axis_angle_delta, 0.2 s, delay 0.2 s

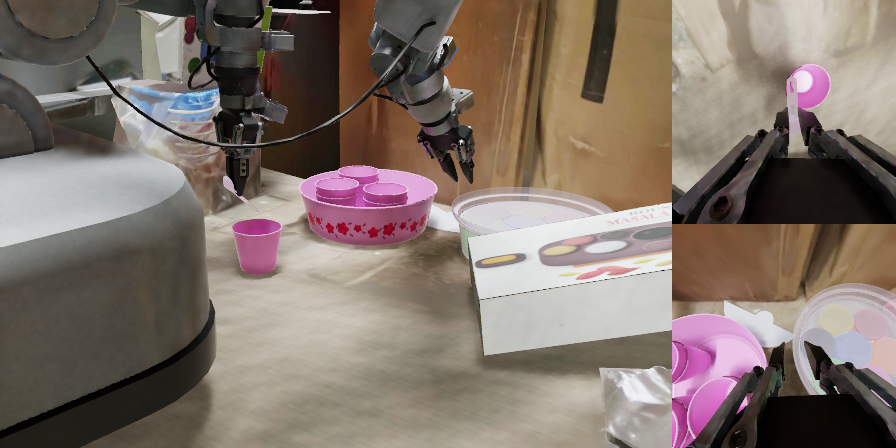R 614 -135 114, 58 -1 -82, 8 -99 7, 29. L 267 47 130, -5 0 -100, -18 -98 0, 14. Camera -413 -821 451, 68 66 -33, 69 -72 0

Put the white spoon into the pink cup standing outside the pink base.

right position: 0.0 0.0 0.0; gripper: 3.0
left position: 0.2 -1.9 0.0; rotation: 0.18 0.98 -0.06 3.3; gripper: 0.0
